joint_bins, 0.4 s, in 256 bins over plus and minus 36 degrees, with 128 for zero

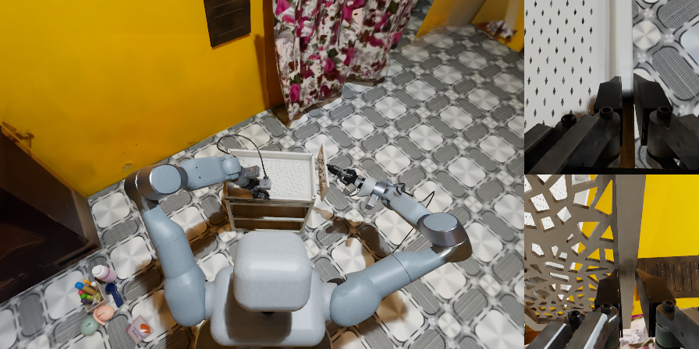R joints 61 30 -139 82 -21 38 63, 557 -271 565, 53 85 0, 0 0 100, 14. L joints -67 -71 122 -97 -92 1 36, 458 -18 453, -2 -55 -84, -100 4 0, 9. Camera -104 22 1591, 52 -1 -86, 1 -100 1

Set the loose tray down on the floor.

128 128 128 128 128 128 128 0 119 133 129 127 128 130 137 0
